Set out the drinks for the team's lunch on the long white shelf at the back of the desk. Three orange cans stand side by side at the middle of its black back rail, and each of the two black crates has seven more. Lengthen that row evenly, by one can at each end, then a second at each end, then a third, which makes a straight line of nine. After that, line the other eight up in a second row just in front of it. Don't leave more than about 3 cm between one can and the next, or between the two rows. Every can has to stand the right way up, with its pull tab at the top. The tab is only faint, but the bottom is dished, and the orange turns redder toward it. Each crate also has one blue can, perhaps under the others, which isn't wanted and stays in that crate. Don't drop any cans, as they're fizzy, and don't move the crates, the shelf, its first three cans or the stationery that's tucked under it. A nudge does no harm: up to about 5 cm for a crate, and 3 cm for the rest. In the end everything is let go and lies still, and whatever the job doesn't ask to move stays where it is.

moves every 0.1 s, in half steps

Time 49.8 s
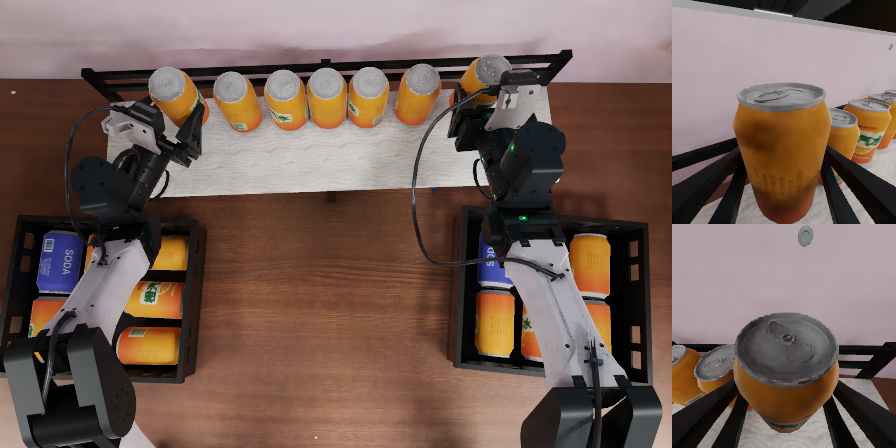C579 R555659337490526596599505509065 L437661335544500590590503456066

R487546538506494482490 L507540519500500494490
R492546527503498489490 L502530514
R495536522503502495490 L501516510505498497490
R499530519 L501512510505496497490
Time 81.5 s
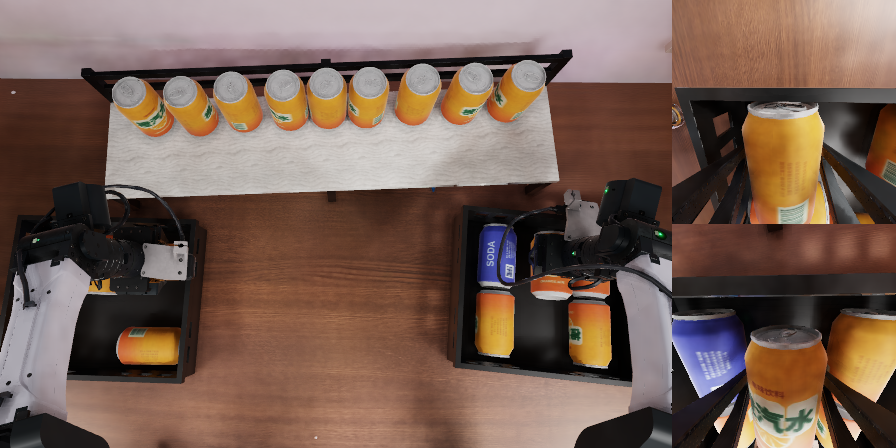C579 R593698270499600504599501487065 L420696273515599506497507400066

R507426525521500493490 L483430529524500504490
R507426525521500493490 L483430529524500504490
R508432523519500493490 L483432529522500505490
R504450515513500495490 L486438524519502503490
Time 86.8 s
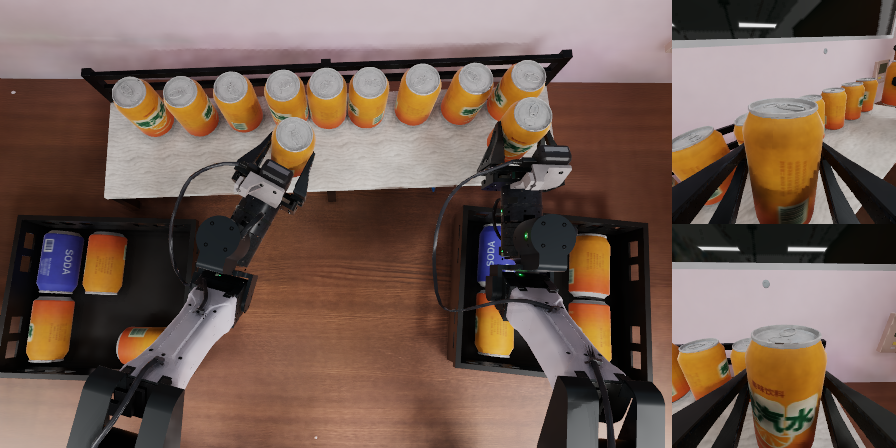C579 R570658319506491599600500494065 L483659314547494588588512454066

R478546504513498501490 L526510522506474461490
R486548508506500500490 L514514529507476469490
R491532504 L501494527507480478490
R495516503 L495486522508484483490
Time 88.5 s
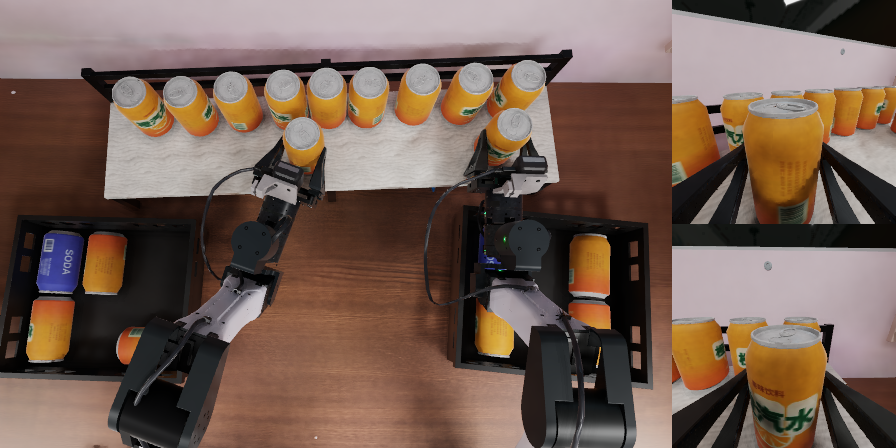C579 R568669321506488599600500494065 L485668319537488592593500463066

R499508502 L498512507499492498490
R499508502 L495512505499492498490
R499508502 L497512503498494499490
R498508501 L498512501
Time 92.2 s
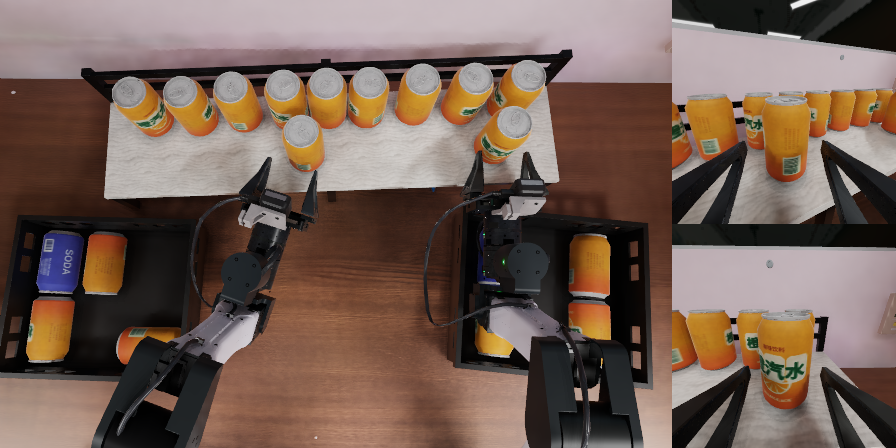C579 R568672312506490599600500494074 L480668307533487594594499467075

R515482438494502500500 L462520456483510521500
R524486440487502499500 L458526480476514529500
R530488455482502501500 L463510508480520534505
R541488467479504499500 L471490524486524535505
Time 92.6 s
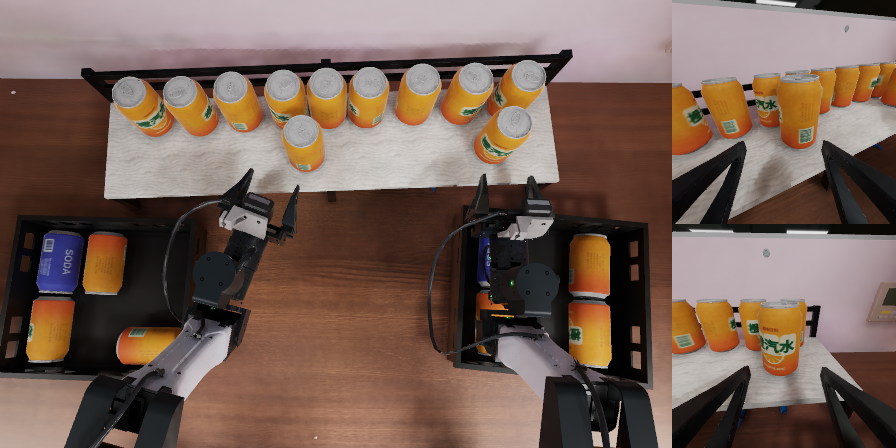C579 R570673303508503600600500492074 L472672305538508592592506462078

R545474484481502499512 L475484523489528536500
R547460496481502499512 L476474519491532537500
R548454500481502499506 L472480503489532538500
R547440504485500498500 L470486495489534538500
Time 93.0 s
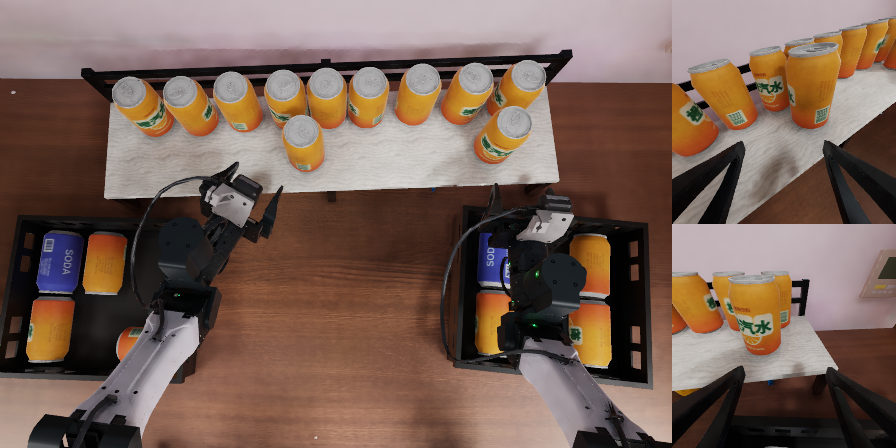C579 R577676299511525596599500488085 L465675306545531584585514450079

R546434501487500497500 L466488488491534537500
R547442496483500496500 L463488483491536537500
R545448490481498497500 L460488475493536537500
R547450490483498496500 L461486471495538536500
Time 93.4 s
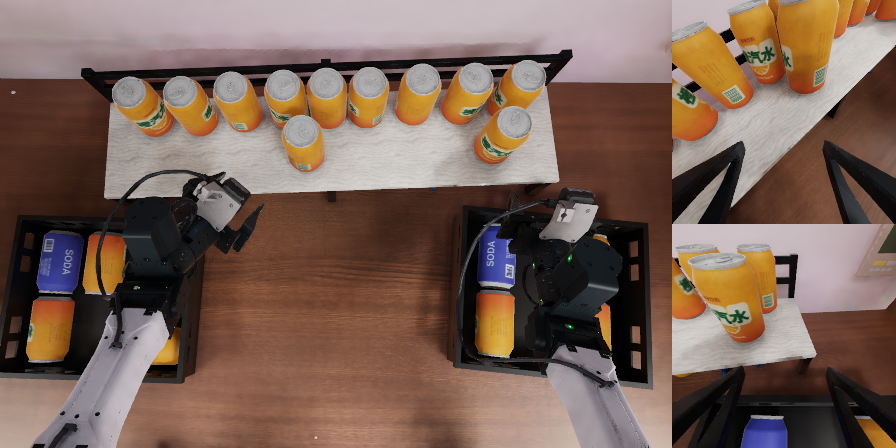C579 R584677295513546588599498486085 L458679300548553570574518435079

R546448488483498498500 L459484463495538536500
R545450488481498499500 L458484459493538537500
R545452488481498499500 L453482454493536537500
R545452490483498496500 L451482453495536536500
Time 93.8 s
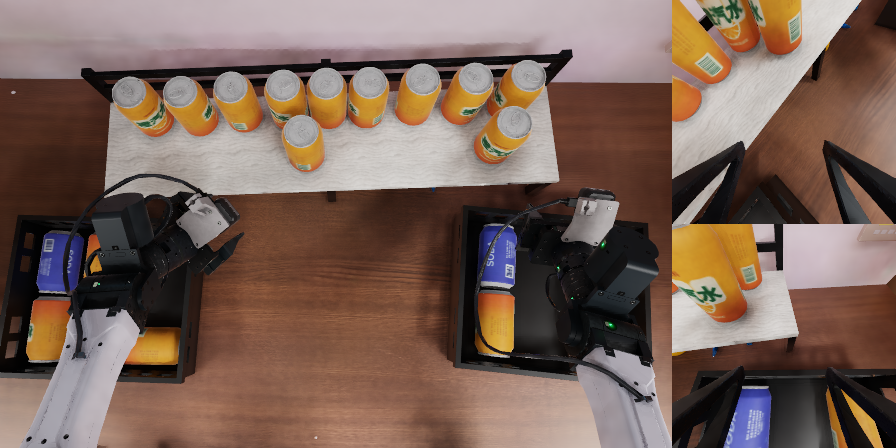C579 R590678289513564575599497485085 L450681289547572551559518421079

R535450501495498495500 L465478476503528526500
R535462501491498498500 L463482477501526529500
R540482494482500501500 L455490462493526531500
R537484501487500499500 L458492472496520526500
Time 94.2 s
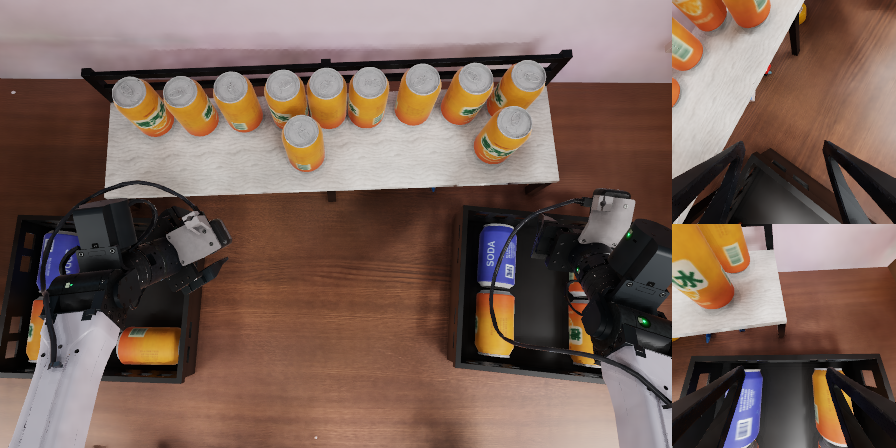C579 R594677285513574566599496485085 L445681281543581539546517413079

R542490502485500498500 L454488473497522528500
R543502491475502500500 L452490459489526530500
R543498497481502499500 L457490470492522525500
R549492498483502496500 L453488469494524526500
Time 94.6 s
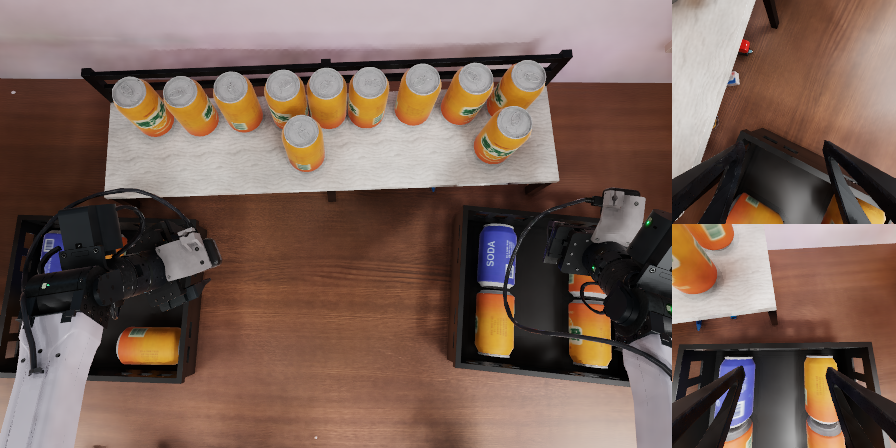C579 R597678281512583555599496486085 L440681272536589527535513407079

R553494490476504496500 L451490455487526528500
R548494496482504494500 L458492465491520523500
R550496495482504494500 L454488466492522527500
R550498487475502498500 L450488451485524529500
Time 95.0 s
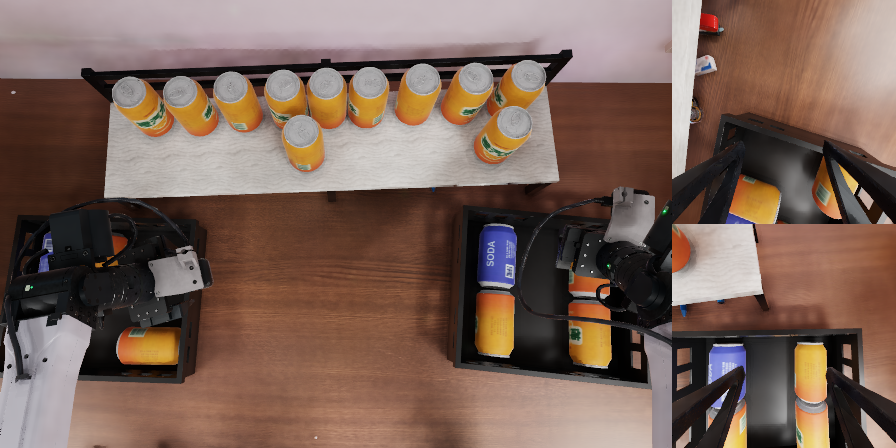C579 R602679277512590541599494485085 L435681263528595513524507403079

R548496494481502499500 L457488462488520524500
R550498495483502496500 L453488463488522526500
R548502487477502498500 L450486451482524527500
R544502495483502496500 L457488462487520522500
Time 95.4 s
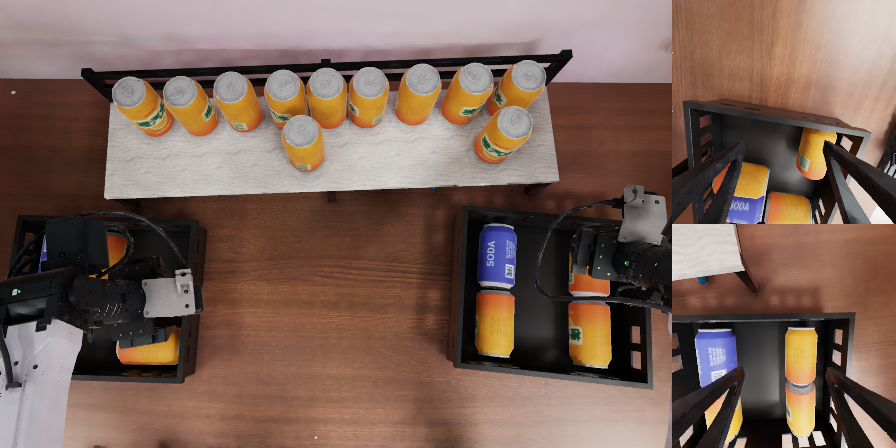C579 R606679273511596527599492485085 L429680254517599500513498401079

R545510497483502496500 L454492458485522522500
R542514493481502499500 L455496448479524522500
R539514498485502500500 L461498454480520520500
R537520501489502499500 L466512463486518516500
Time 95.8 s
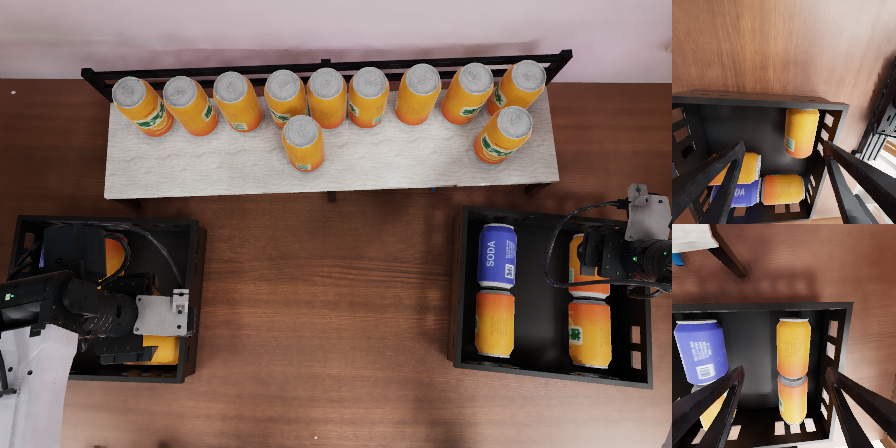C579 R610681271511598517599491486085 L424679247507599490504490401079

R532522502491502498500 L472524464487514514500
R528522503494502500500 L477532458485512512500
R528520503494502500500 L480532462484512510500
R526520506 L484530471487508507500
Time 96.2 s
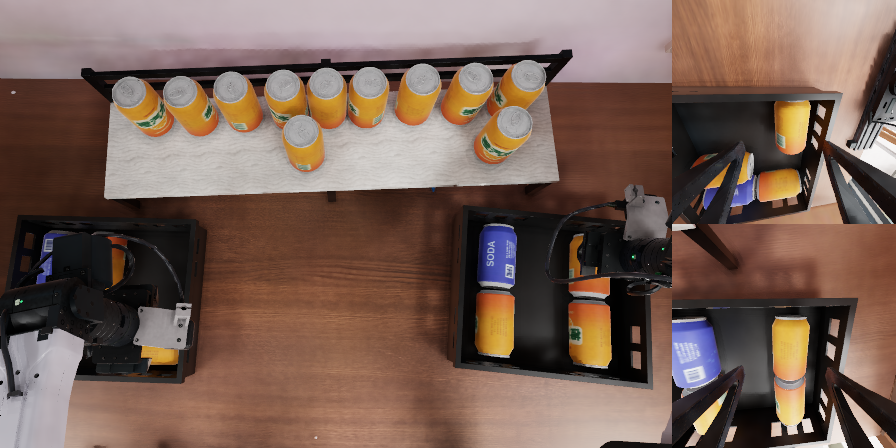C579 R611685270511599512599491486085 L422683242500599484499484401079

R523518509 L488528478491506504500
R520518507 L492526484492504502500
R520520507 L494524485492504500500
R520524507 L494524485492504500500
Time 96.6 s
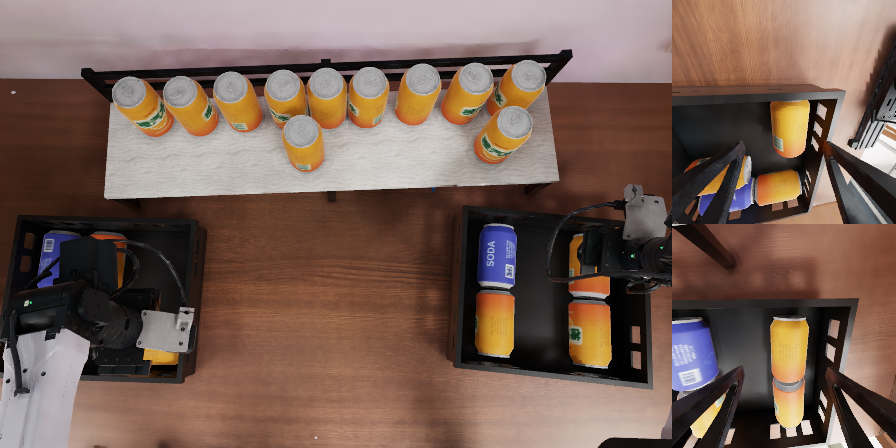C579 R612685271512599513599490486085 L421686241498599483498483401079

R517530504 L495526483492504500500
R516532500496502501500 L495524483492502500500
R514532496495502503500 L496518485492502500500
R514528496495502503500 L495512489494502500500
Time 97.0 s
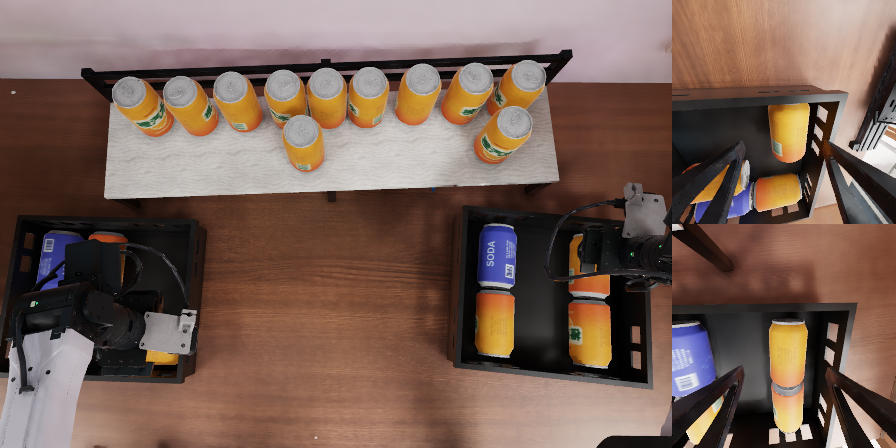C579 R612686271512598513598490486085 L421687240498598483497483402079

R514526496 L495512489494502500500
R514522496 L497512488494502500500
R514522496 L497510488493502498500
R510518497 L496508493
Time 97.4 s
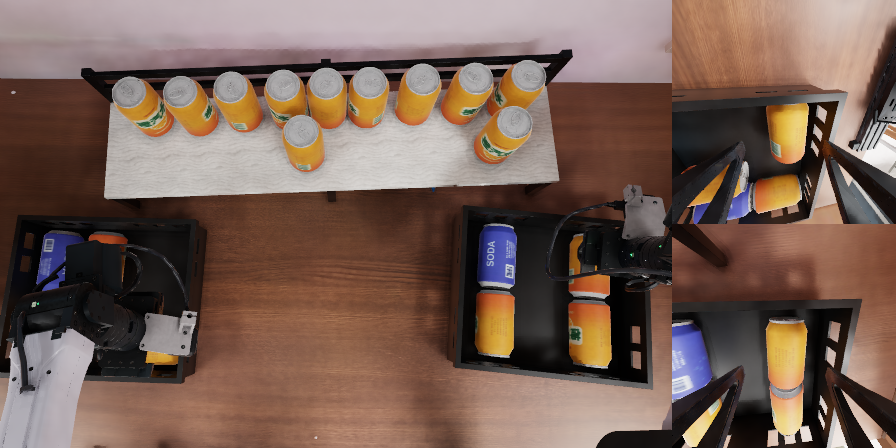C579 R613688271512599511598490486085 L421688240498598482496482402079

R504510501 L497506497
R501502504 L499506498
L501506498
L499506498
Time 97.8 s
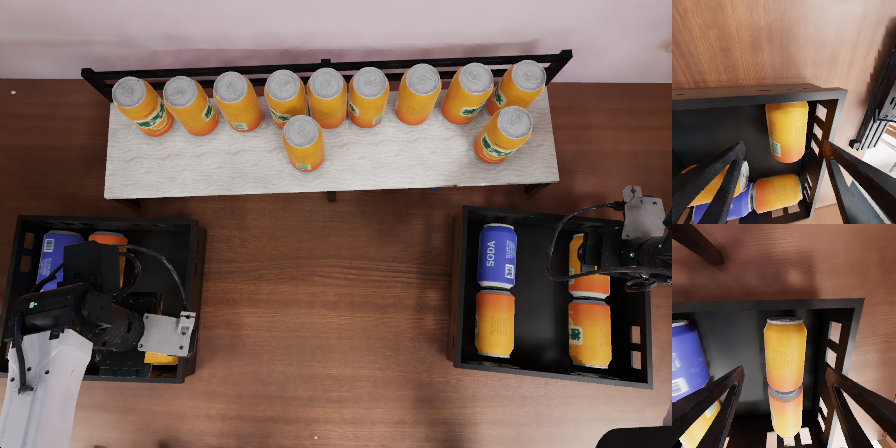C579 R614689271511599511598490486085 L421688239498598482496482402079

L499506498
L499504498
hold
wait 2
R501512502500500500500 L499510496501498502496
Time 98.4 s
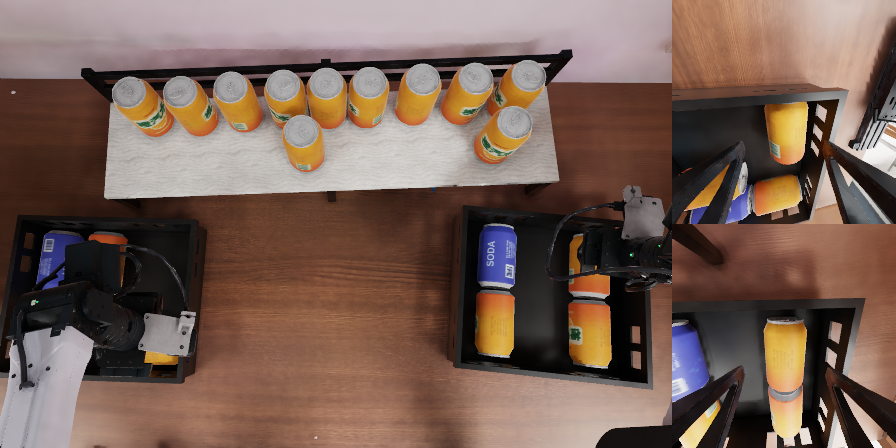C579 R614690271511599511598490486085 L421689239498598481496481402079

R500526500498498501500 L498518492
R500544500 L497534488501496502500
R499560496495498503500 L495542489501494502500
R501570496495500503500 L496554486
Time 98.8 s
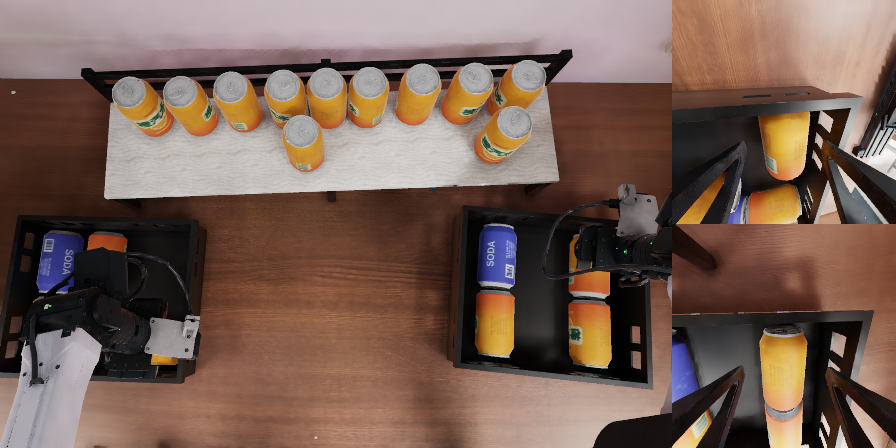C579 R615694273512598513598489486085 L420694237498598481497480402076

R501572496 L498562486
R501562496497500503500 L500558485
R498552494 L500546485
R496534493 L500526494
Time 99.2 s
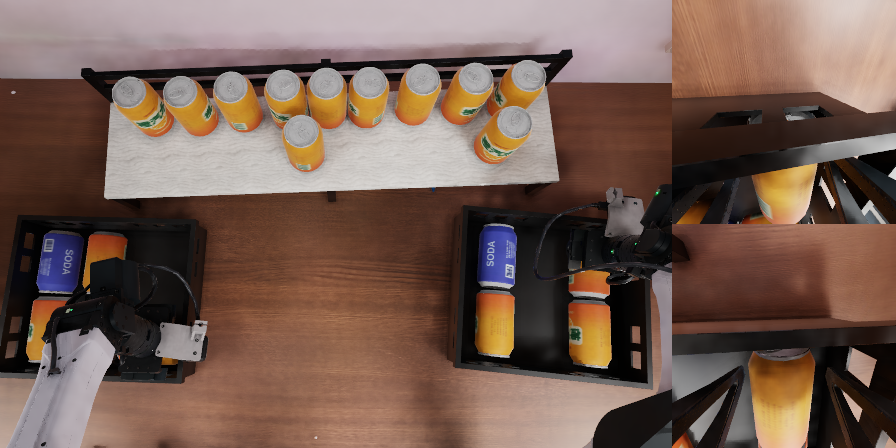C579 R616704274513598513598489486085 L420705235498598480497480402076

R496522493 L500510500
R494514493
R494510493
R494508493
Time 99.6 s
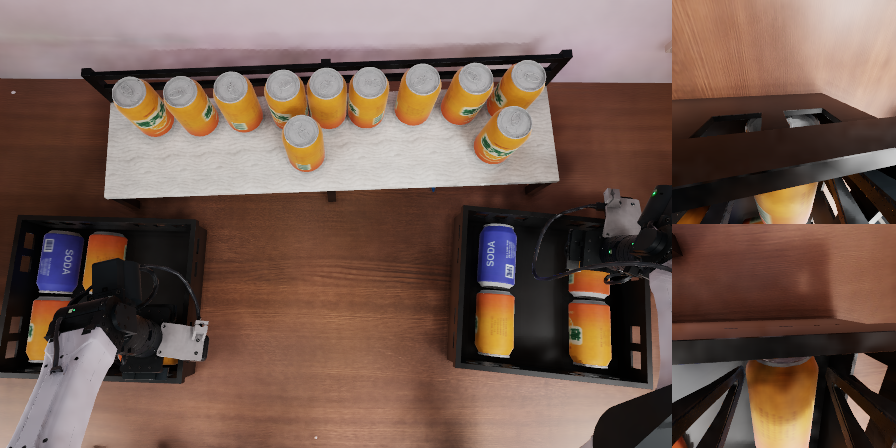C579 R617705274512598512598490486085 L420706235498598480497480402076

R494508493
R494508493
R494508493
R497506495499500502460 L501500502502500499460
R497502497500500500460 L501500502502500499460
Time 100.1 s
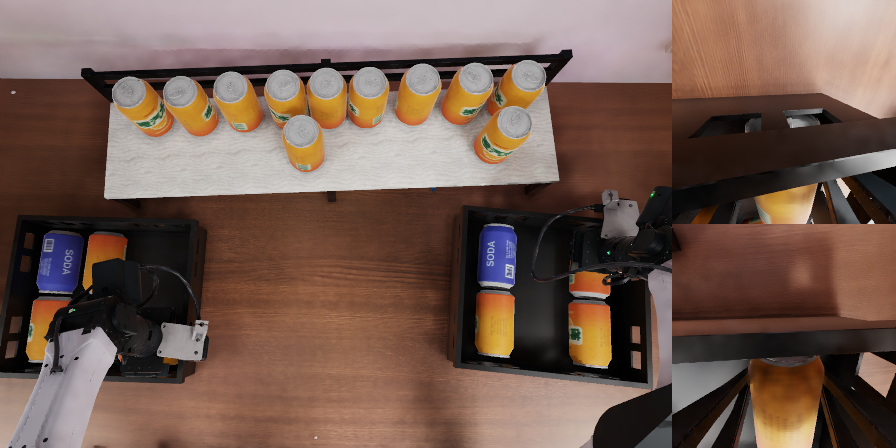C579 R616706274511599512599490486065 L420706235498598480498480402065

R498502499500500500460 L500500500502500499460
R499502498500500500460 L500500500500500500460
R499502498500500500460 L500500500500500500460
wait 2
R502482501 L497482505502500501490
R506460507504500499490 L494462510504500501490
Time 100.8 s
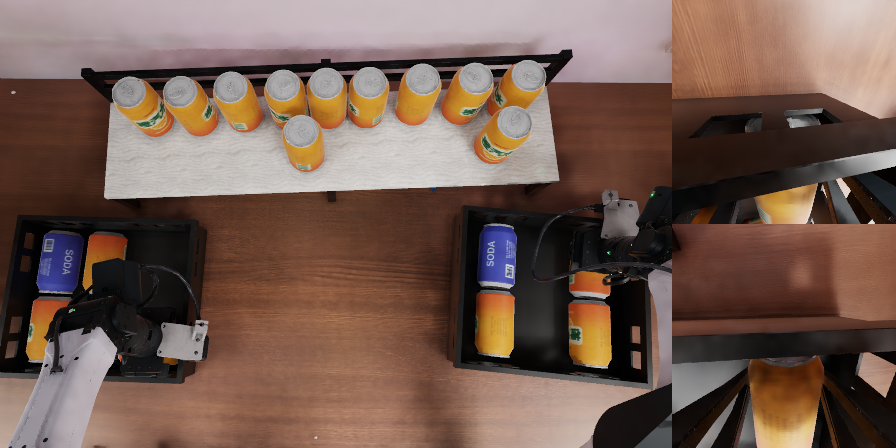C579 R616706274511599511599490486066 L420706235498598480498480402066

R510434508 L489438515506500500490
R516408512507500496490 L485414522511500503490
R523390523511500493490 L483404531516500504490
R526382530514500490490 L485402531516502504490
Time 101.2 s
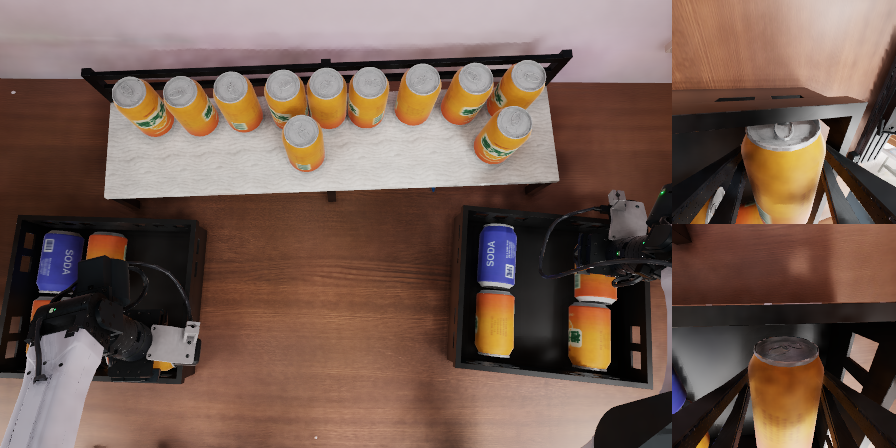C579 R616700271508599507599493486066 L419697234500597476499476403066

R523400531514500490490 L489424528513502503490
R520420528514500492490 L490444525513504501490
R514440521511500493490 L493460520511504501490
R513450517511500493490 L494466518511504503490
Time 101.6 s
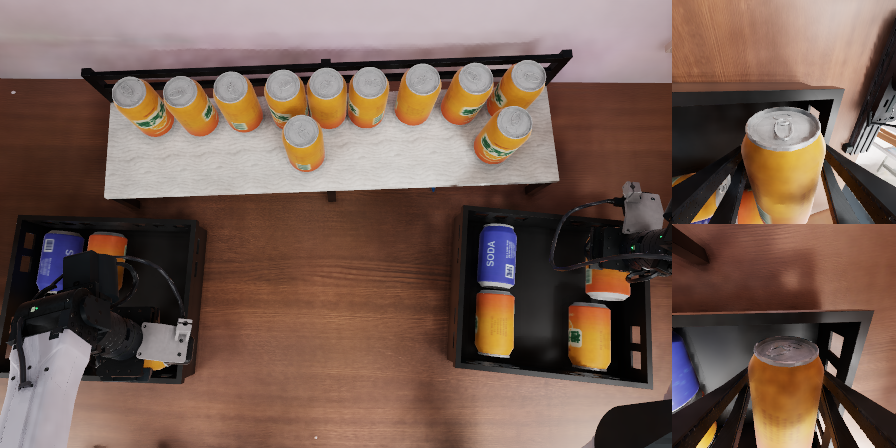C579 R617694273509599508599492486066 L418693234500597476500476403066

R513454519511500493490 L495470520511504503490
R511456518511500493490 L495470520511504503490
R511456518511498493490 L495470520511504503490
R511456518511500493490 L495470520511504503490
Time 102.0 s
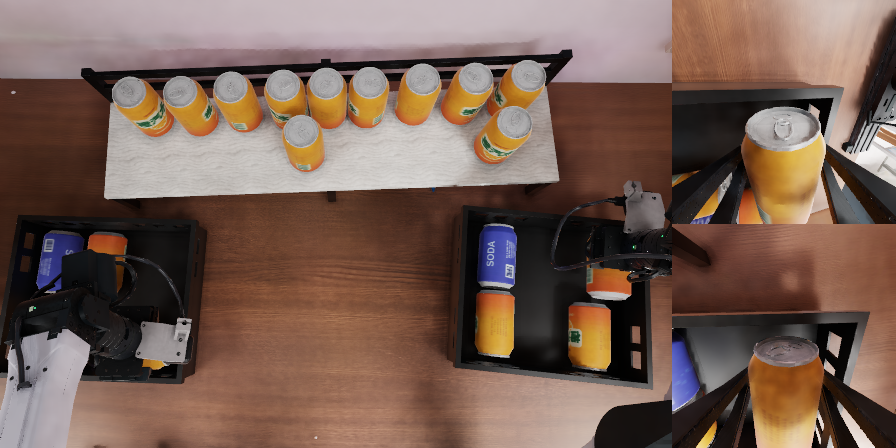C579 R617693273510599509599492486066 L418692235499597477499477403066

R510460516509500494490 L496474516511502501490
R507470511507500496490 L498482509507502502490
R505480505 L499490504
R502486499
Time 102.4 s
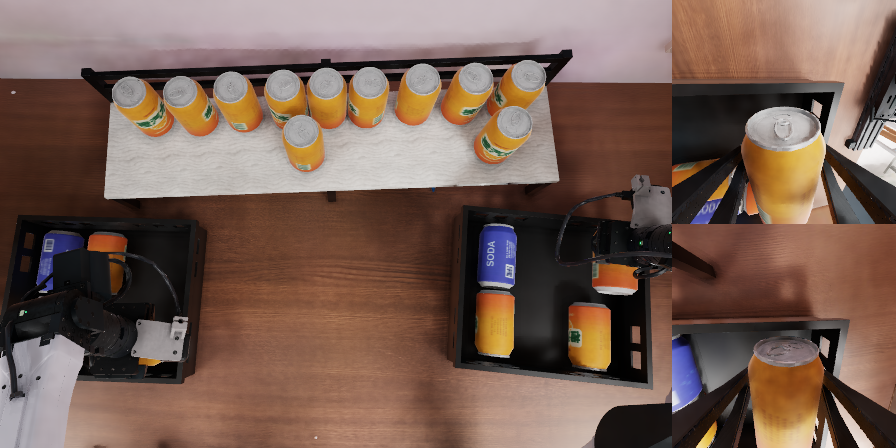C579 R618690275511599511599491486066 L418689237498598481499481402066

R502488499
R500488500
R500488500
R500488500
R500488500
R500488500
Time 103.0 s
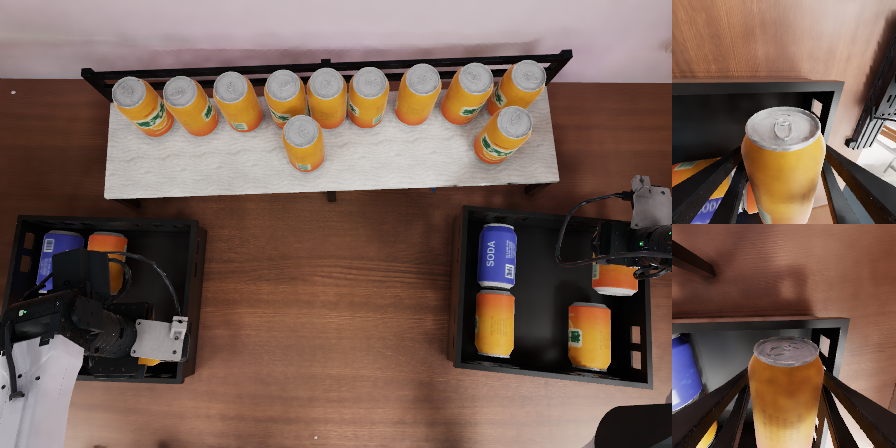C579 R618690275511599511599491486066 L418689237498598481499481402066

R500490500
R500492500
hold
hold
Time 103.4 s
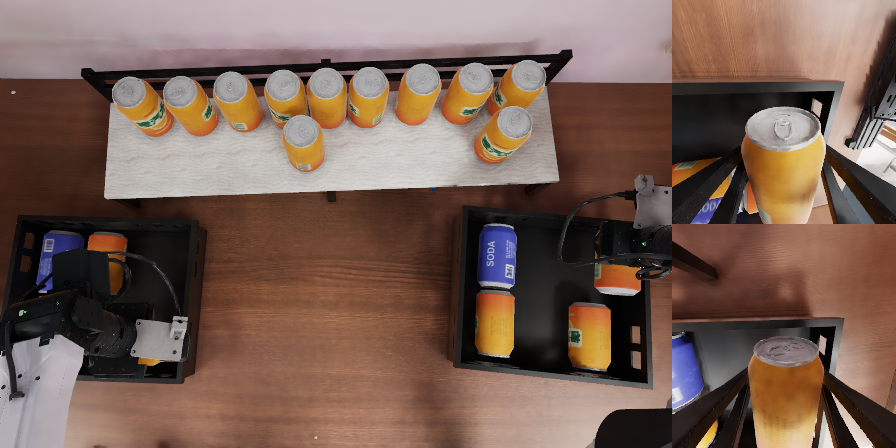C579 R618689275512599512599490486066 L418689237498598481499481402066

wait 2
R490492511508498498490 L499498511505496495490
R481480523515496496490 L497494521508494490490
R459468531526496497490 L495488543514488482490
R435466527527494501490 L492488558516484475490
